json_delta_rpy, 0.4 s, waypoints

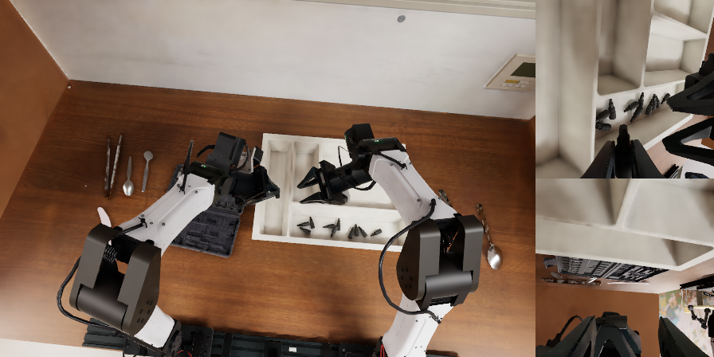R 361 -37 130, -16 75 -64, -97 -24 -4, 40. L 360 36 130, 18 -72 -67, 13 -66 74, 11. Camera 58 35 845, 43 3 -90, 10 -99 2

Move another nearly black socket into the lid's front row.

{"right": {"position": {"x": -20.2, "y": -118.7, "z": -13.9}, "rotation": {"roll": -28.5, "pitch": -12.5, "yaw": 11.2}, "grip": 0.25}, "left": {"position": {"x": 3.8, "y": 55.2, "z": -27.2}, "rotation": {"roll": 25.9, "pitch": 1.7, "yaw": -8.2}, "grip": 0.05}}
